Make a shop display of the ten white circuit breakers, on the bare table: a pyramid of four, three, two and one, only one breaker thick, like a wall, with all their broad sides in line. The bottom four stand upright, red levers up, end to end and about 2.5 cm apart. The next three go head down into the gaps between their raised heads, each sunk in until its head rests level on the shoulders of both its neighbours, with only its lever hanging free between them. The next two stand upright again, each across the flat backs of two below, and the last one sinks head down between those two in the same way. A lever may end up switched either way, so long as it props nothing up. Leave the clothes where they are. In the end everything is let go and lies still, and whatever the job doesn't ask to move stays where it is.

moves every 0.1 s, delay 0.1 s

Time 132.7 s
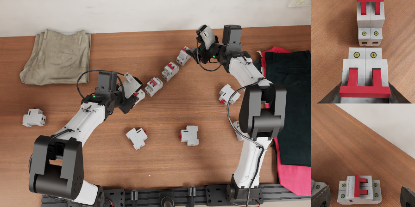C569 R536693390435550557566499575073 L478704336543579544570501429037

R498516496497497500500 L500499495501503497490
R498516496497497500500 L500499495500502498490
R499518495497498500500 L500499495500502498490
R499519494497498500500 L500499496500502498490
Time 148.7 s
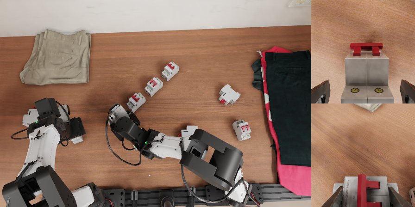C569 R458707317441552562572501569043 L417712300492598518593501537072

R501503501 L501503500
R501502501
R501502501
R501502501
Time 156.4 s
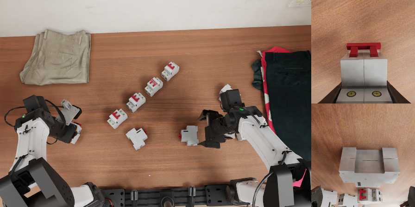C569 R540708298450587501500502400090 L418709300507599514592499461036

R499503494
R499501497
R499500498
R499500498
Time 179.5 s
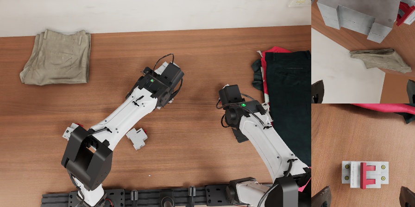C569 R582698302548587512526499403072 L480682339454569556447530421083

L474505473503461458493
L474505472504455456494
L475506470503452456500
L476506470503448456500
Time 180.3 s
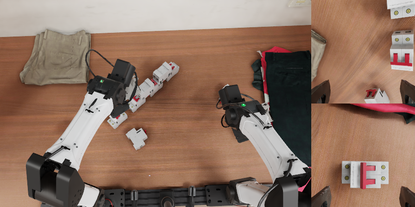C569 R582698302548587512526499403072 L457685323474592528559539429071

L481504471500436460500
L482504471499434461500
L483503471499433462500
L483502472498431462500
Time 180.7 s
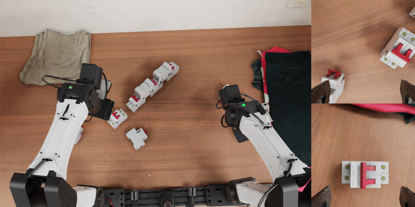C569 R582698302548587512526499403072 L445687314490598518598512486071

L483501473497430462500
L483501476498428462500
L484500478498428461500
L484499480499427461500
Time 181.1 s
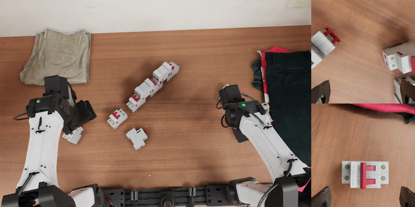C569 R582698302548587512526499403072 L434689304509598517580483558071

L483498483500426461500
L482497483501426459500
L482497483502427458500
L482496485504430458500
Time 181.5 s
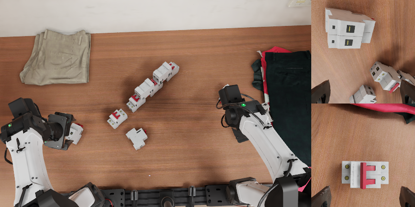C569 R582698302548587512526499403072 L424692296523593529505469595071

L483495487505433458500
L486493490507440461500
L487493492508446463500
L491491496509457469500
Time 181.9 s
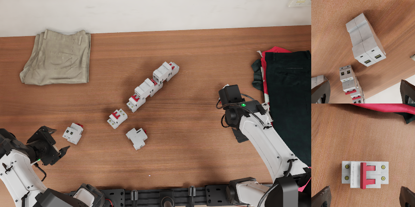C569 R582698302548587512526499403072 L416693288525583550432478570071

L493491498509465473500
L497493501509476479500
L499496503508483483500
L505505509506493487500
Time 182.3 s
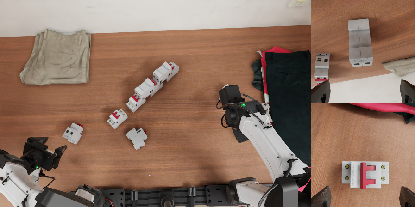C569 R582698302548587512526499403072 L412694286522576562409494540071

L509514514505500490500
L511515513504503491500
L512511510504504492500
L509503508504503494500
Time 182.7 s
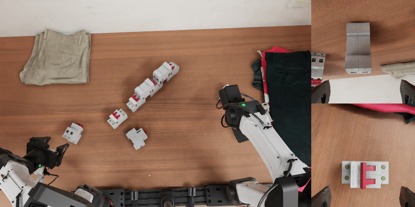C569 R582698302548587512526499403072 L412699288525574563407499538071

L508500506504502495500
L507497505505501496500
L506497505505501496500
L506496505505501496500
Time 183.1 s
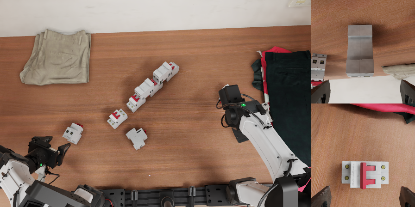C569 R582698302548587512526499403072 L413700289526574563408500539071

L506496505505501496500
L506496505504501496500
L506496505504501496500
L508496508507501495500
L510496511510501494500
L513503513510501493500
L514509514508501493500
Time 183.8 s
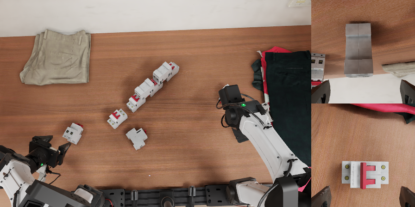C569 R582698302548587512526499403072 L413701290526572565408498539071

L515514514507501493500
L515516512505501492500
L514510508504500492500
L513508507503500492500
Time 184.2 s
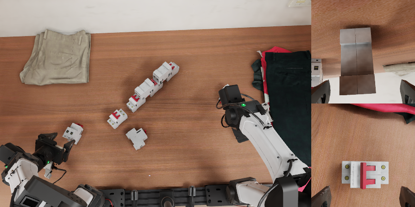C569 R582698302548587512526499403072 L415707294526569568408496540071

L511506508503500493500
L511507508503501493500
L511507506502501493500
L510506505502501494500
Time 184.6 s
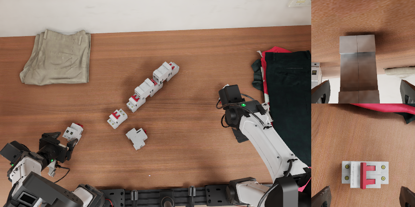C569 R582698302548587512526499403072 L416710295527568568408497539071

L510505505502501495500
L509503504502500495500
L507504501500500496500
L504504498499499497500
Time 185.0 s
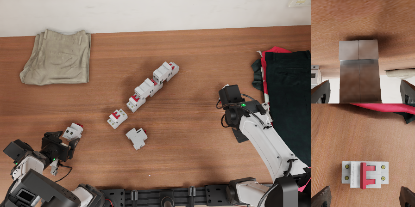C569 R582698302548587512526499403072 L417712296527568568408497539071

L503503499
L504502500500500497500
L504500501501501497500
L505500501501501496500
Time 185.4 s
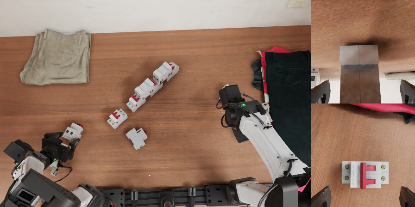C569 R582698302548587512526499403072 L416713296526569567408497538071

L505500501502501496500
L505499501502501497500
L505498501502501497500
L505498501502501497500
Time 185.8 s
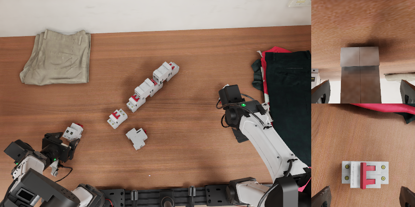C569 R582698302548587512526499403071 L416713296526570567408498538071

L505498501502501497500
L505498501502501497500
L505498501502501497500
L505498501502501497500
L505498501502501497500
L504499501502501497500
L503500501
hold
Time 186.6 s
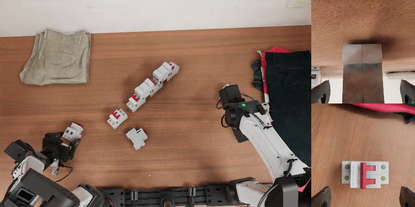C569 R582698302548587512526499403071 L417713296528568568408499539071

hold
hold
hold
L500500500500500500460
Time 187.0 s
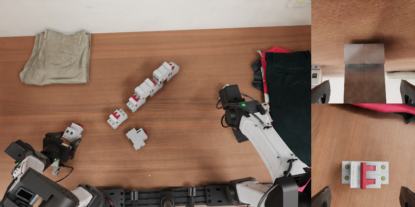C569 R582698302548587512526499403071 L418713296529568568408500539071

L500500500500500500460
L499500500500500500478
L499500500500500501491
L499500500500500501491
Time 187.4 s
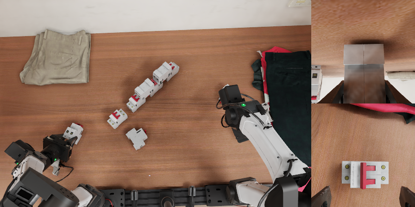C569 R582698302548587512526499403071 L418713296529567568408500539037

L500500500500500501491
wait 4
L496489502501500502490
L493479503502500504490
L493460504502500504490
L489441507504500506490
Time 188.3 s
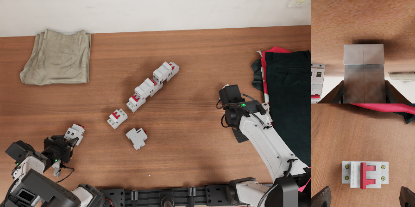C569 R582698302548587512526499403071 L420712295531568566408504539037

L485437512507501509490
L486443512508503511490
L495460510507508512490
L502471510508513516490
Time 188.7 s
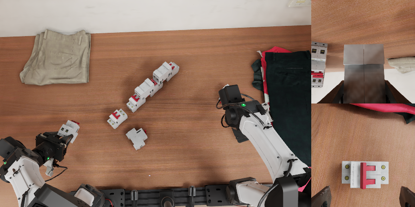C569 R582698302548587512526499403071 L419698295530569566408501540037

L511474511510523523490
L517473511512530529490
L524472513516540535490
L527470514519546540490
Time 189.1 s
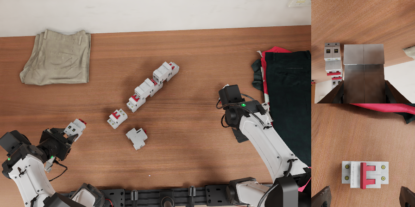C569 R582698302548587512526499403071 L426694296534571562421485560037

L530471514521552542490
L530471514523554543490
L530473515525556542490
L531473515527557541490
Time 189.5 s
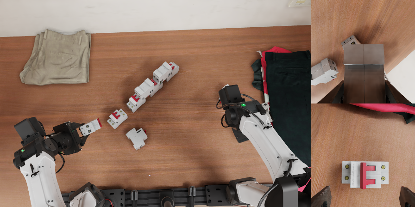C569 R582698302548587512526499403071 L439691298540575553473454585037

L531474516530557540490
L532474517532557539490
L532478518533557537490
L533480519533557535490
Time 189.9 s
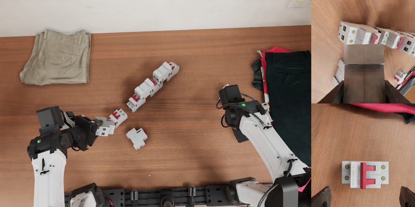C569 R582698302548587512526499403071 L452689300545578544541438567037

L533481519534557534490
L534482520534556532490
L534483520536555531490
L535483520537555529490
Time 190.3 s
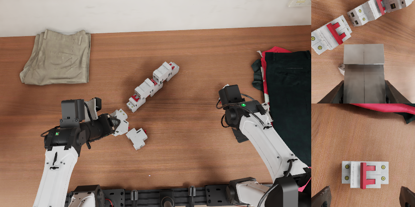C569 R582698302548587512526499403071 L465688303547580538583446511037

L535484520537553527490
L535484520537550526490
L530484520534543522490
L525484519531537519490
